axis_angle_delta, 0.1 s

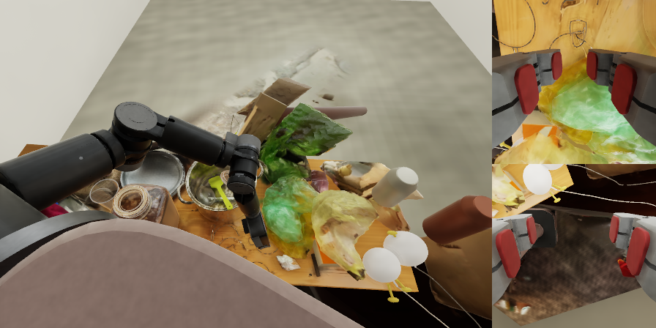R 331 -437 418, -3 -2 -100, 0 -100 2, 106. L 321 104 71, 12 -14 -98, 76 65 0, 41. Base. Head 29 56. Camera 71 39 914, 49 26 -83, 48 -87 1

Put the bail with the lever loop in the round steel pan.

right position: 0.0 0.0 0.0
left position: 0.1 0.2 -2.3; rotation: 0.55 -0.57 -0.61 0.3; gripper: 4.1
base: 0.0 0.0 0.0
